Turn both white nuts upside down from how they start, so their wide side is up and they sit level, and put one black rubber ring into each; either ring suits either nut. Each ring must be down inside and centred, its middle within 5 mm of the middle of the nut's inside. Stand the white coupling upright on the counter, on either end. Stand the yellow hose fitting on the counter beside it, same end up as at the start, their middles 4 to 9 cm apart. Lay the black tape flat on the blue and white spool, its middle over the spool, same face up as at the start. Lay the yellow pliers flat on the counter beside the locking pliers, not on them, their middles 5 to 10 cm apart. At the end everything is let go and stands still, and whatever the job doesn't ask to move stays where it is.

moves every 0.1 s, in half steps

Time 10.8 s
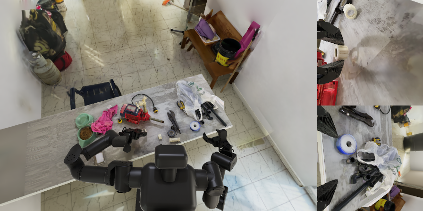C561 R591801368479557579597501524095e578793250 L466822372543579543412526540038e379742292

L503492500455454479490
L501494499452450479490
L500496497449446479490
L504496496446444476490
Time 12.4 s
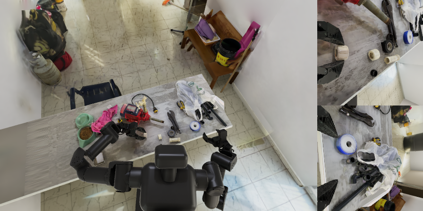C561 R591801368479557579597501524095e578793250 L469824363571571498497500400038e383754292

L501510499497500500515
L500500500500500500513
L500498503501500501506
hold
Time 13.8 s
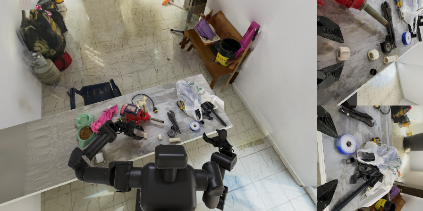C561 R591801368479557579597501524095e578793250 L464818365571570498498500400051e382750291

L405474544500486500500
L390490552499482501500
L390492555500482500500
L390494555500480500500
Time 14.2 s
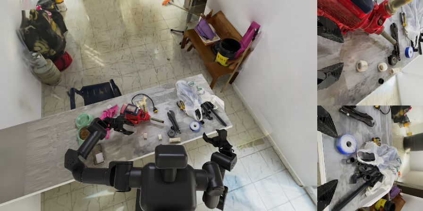C561 R591801368479557579597501524095e578793250 L443815375571570507509500400051e380746290

L392494556499480501500
L392492556500482500492
L395488562501482499492
L396488560501480499486
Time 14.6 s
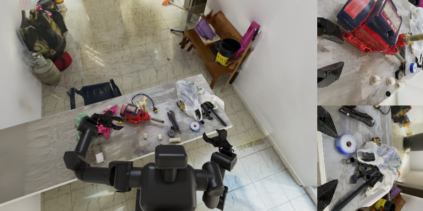C561 R591801368479557579597501524095e578793250 L421814386569571515522499402045e382749292

L400484561501480499489
L419488549501486499489
L443486540503488500493
L471492520501494499500
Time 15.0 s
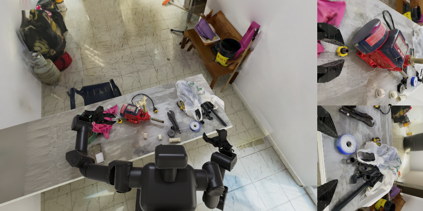C561 R591801368479557579597501524095e578793250 L406812395567571522531500405034e385752298

L492496506
hold
hold
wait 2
L514522505
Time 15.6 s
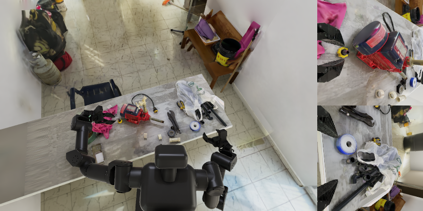C561 R591801368479557579597501524095e578793250 L406812395567571522531500405033e386753299

L530542511
L536546511
L529538510
L513520506500500500467
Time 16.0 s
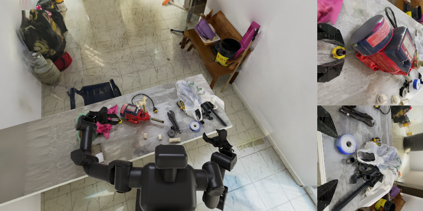C561 R591801368479557579597501524095e578793250 L412820397568571521531499405029e388758301

L506506502500500500467
L499498501501498501476
L499498501501500501487
L499500499500500500487
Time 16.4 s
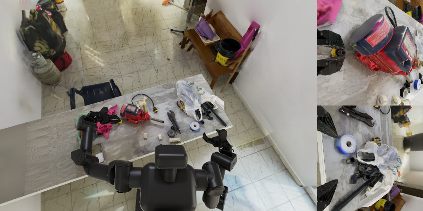C561 R591801368479557579597501524095e578793250 L412821397567571522531500405014e389758301

L497500500500500500487
hold
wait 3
L509478484500504500490
L515456468500508500490
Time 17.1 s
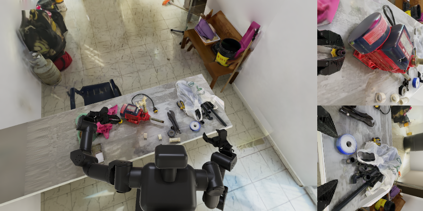C561 R591801368479557579597501524095e578793250 L414817395568570521529500404014e387756299

L527470430500518500490
L542498398499528501490
L549514381496532502490
L551512379497532500490
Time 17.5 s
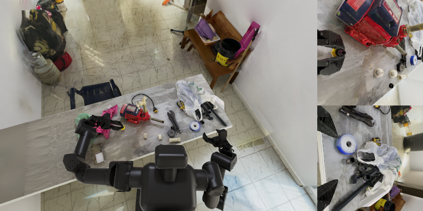C561 R591801368479557579597501524095e578793250 L423814377571570508510501401014e381749289

L543514394499528501490
L535518406496524502490
L521528443496514502490
L506538476
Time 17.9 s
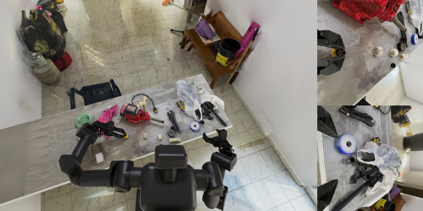C561 R591801368479557579597501524095e578793250 L428819362571571498496500400014e378743284

L502524494499500499519
L500506500500500500519
L499498501500500500516
L500498500500500500508
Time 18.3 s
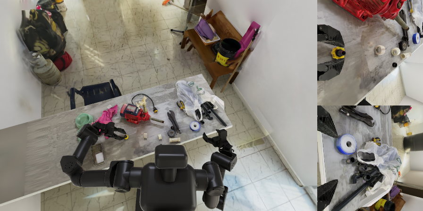C561 R591801368479557579597501524095e578793250 L429821362571571497496500400030e379745283

hold
hold
hold
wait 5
R473500503495482490488 L477474501
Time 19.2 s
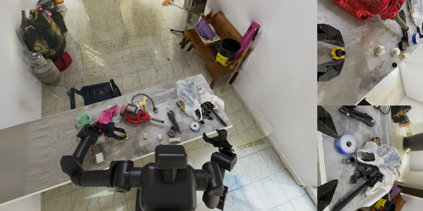C561 R590801368478558579596501526094e581792251 L428819362571570497496500400031e378744283

R448500505490464481488 L455448503
R427500507487448470473 L421440505
R416500511485438463478 L401446500
R412500512483434461468 L412460503
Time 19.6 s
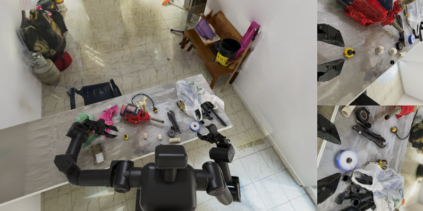C561 R574802369464571561578488561067e603784260 L413808362571570497496499400031e377737284

R413500514483434461477 L434470505
R413500517486432461472 L466482505
R415502518489432461482 L489494506
R415506518491434462481
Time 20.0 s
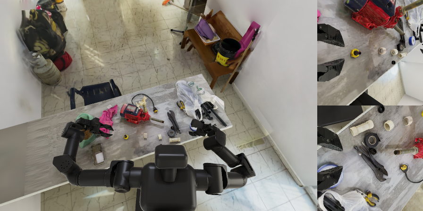C561 R554805370461586532535482592037e620768288 L407805363571571497497500400031e377737284

R411508520491432465488 Le499490501
R405512523492430466491 Le497486503
R401518524491430468495
R395522522490430469500
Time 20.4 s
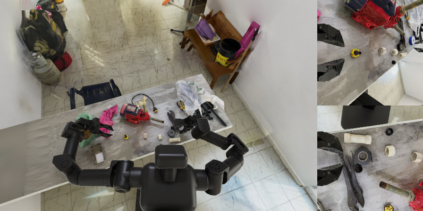C561 R535811371473596505481490598026e612758315 L407805363571571497496500400031e377736285

R395524522491432471500
R413520517494446479500
R433516513495460485500
R466508508497480492500e463472536
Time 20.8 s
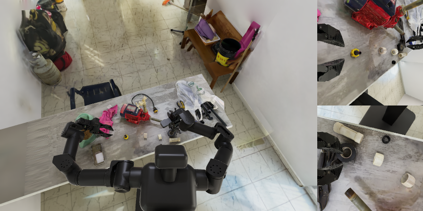C561 R519815373487599492448500585026e597755330 L407805363571571497496500400031e377736285

R488500505500494497500e490476518
R505494507
R503498503
hold
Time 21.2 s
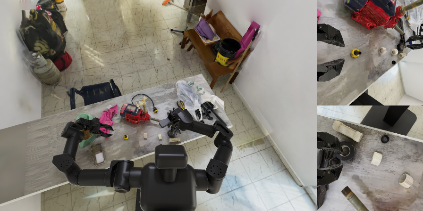C561 R518815374488599493446500584026e596752332 L407805363571571497496500400031e377736285

hold
R501528499
R503554497
R502560491
R501552493
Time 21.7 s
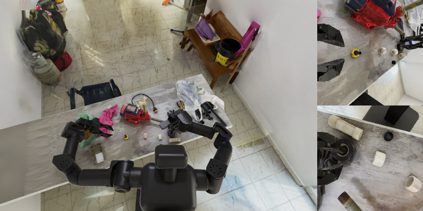C561 R519824374488599493447499585026e596755331 L407805363571571497496500400031e377736285

R498530496500500500475
R498512496500500500475e500494503
R497502497499500501484e500490506
R501500499499500499486
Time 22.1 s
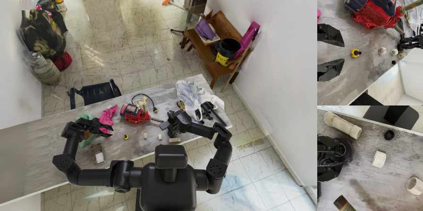C561 R519826373488599493447500585015e596755331 L407805363571571497496500400031e377736285

R500500500500500500486
R500500500500500500486
hold
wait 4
R500470500
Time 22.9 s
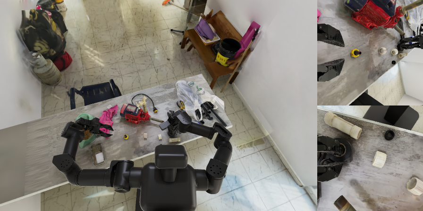C561 R519826373488599492447501585015e596754331 L407805363571571497496500400031e377736285

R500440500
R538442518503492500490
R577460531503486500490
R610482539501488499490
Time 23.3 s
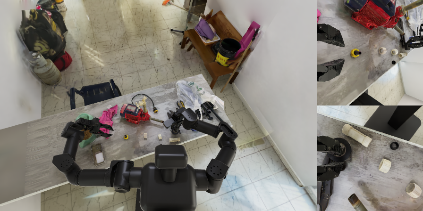C561 R528817375489599491440500580014e603749329 L407805363571571497496500400031e377736285

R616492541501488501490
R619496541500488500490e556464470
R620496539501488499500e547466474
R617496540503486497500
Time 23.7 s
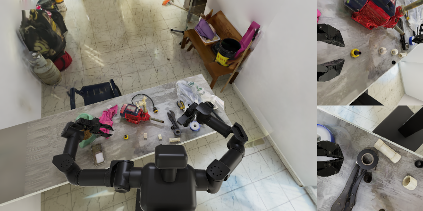C561 R550816382490599490430500572000e613743324 L407805363571571497496500400031e377736285

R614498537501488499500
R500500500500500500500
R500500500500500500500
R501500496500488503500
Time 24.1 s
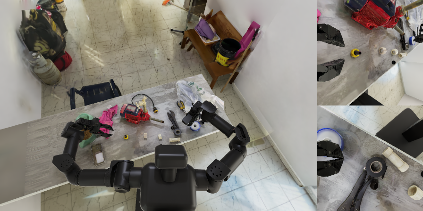C561 R557816383490599489426500568000e614742323 L407805363571571497496500400031e377736285

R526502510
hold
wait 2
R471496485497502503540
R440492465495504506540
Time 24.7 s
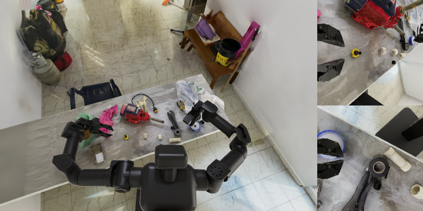C561 R555816383488599489428500570017e615742323 L407805363571571497496500400031e377736285

R409492443491504508540
R397492435489506509540
R410492445492504509537
R431494457493502507526
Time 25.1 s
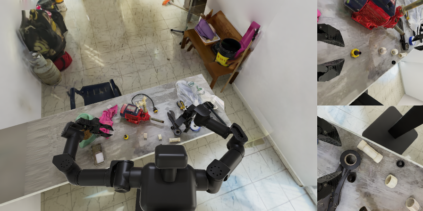C561 R538814372482597483432500573067e612745324 L407805363571571497496500400031e377736285

R465498477496500504513
R487500491
hold
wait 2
R495528493
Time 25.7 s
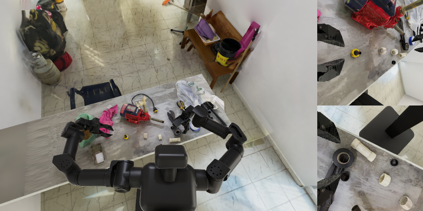C561 R534814370481597483432499573075e611746324 L407805363571571497496500400031e377736285

R494554489
R496562486
R496554489
R498530493499500499473
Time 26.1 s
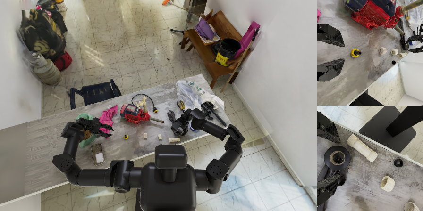C561 R533824369481597483432499573072e610749324 L407805363571571497496500400031e377736285

R500512494499500499473
R500502500500500500479
R501502501500500500489
R501502501500500500489
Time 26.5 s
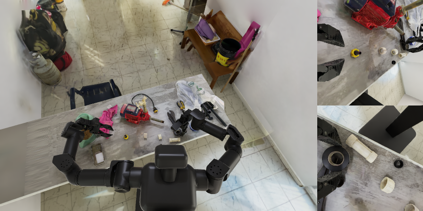C561 R533825368481597482431500573060e610750324 L407805363571571497496500400031e377736285

R501502501500502500489
hold
hold
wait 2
R504474501500498500490
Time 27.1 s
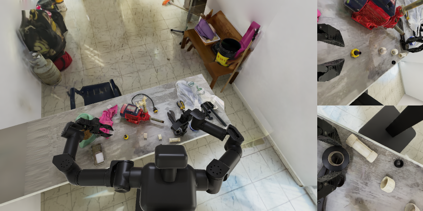C561 R533825368481597482432500573060e610749324 L407805363571571497496500400031e377736285

R509444502
R547452523503490500490
R586476539503482500490
R611496547500484497490
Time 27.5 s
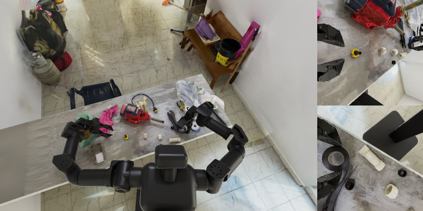C561 R545819372483597480424500565060e613745323 L407805363571571497496500400031e377736285

R609496549501484499490
R602496545500484500490
R600496543500484500490
R577496536501488501490
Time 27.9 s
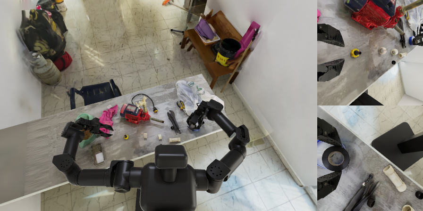C561 R566819380486597478416500555060e614743323 L407805363571571497496500400031e377736285

R556494528501492501490
R524494516
R503494508
R495494503
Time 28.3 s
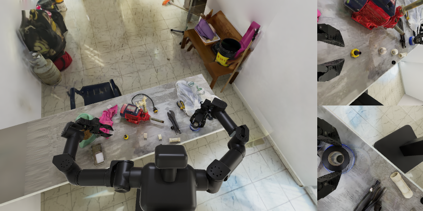C561 R571819382486597478415500553060e613743324 L407805363571571497496500400031e377736285

R497494503
R497494503
R497494503
R499496501
hold
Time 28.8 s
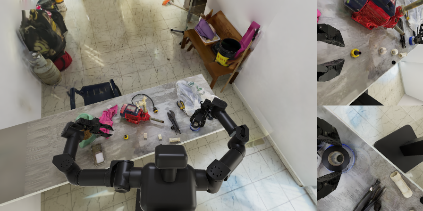C561 R571819382486597478415500553060e613742324 L407805363571571497496500400031e377736285

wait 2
R500508500
R500518497
R501522496
R501522496
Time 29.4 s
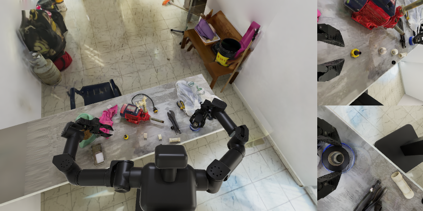C561 R571821383486597478415499553060e613743324 L407805363571571497496500400031e377736285

R500516497499500499515
R500508497499500499515e500492503
R501504499500500500512e501492501
R506500500501500499505
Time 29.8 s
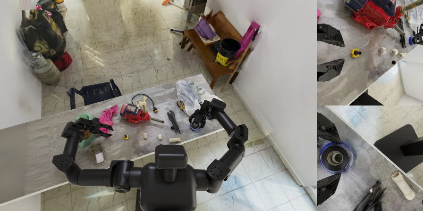C561 R570822382486597478415500552073e612743325 L407805363571571497496500400031e377736285

R504502498
hold
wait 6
R496466502499502501500
R489432504499504501500
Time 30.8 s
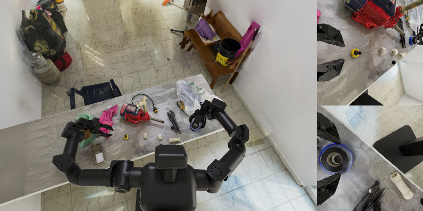C561 R570819381486596477415501553074e613742324 L407805363571571497496500400031e377736285

R439438499498518509500
R393462485494532516500
R375480469491532519500
R376482468490532520500
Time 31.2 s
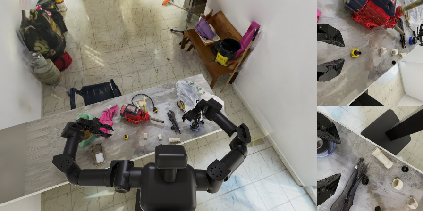C561 R549811379470593477431495572074e615741323 L407805363571571497496500400031e377736285

R375486469490534520500
R375488469491534519500
R372494467491532519500
R371496468490532520500
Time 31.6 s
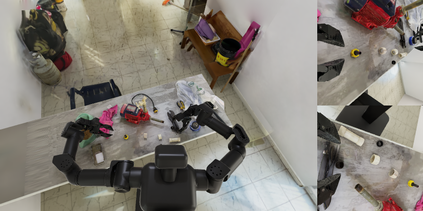C561 R524809374452586483454492588074e613746323 L407805363571571497496500400031e377736285

R370502465490532520493
R370508465490532520493e458568503
R370514463488532519490e446582498
R364518460489532522493
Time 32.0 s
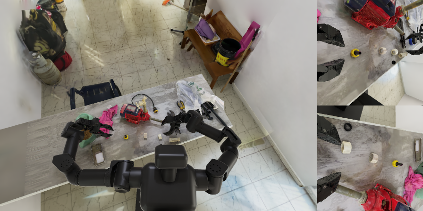C561 R498812369437578493480493598065e604758323 L407805363571571497496500400031e377736285

R366516459489530522490
R372518461487532521493
R395512468490524518493
R417508470492516515495
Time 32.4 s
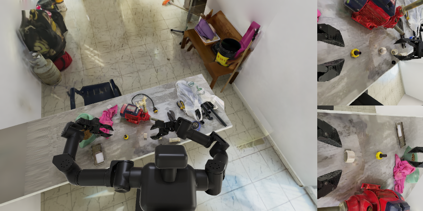C561 R476815364428569503502498600057e592771320 L407805363571571497496500400031e377736285

R457502486495510509500e465538479
R482500487e484518488
R496498499
R497496500
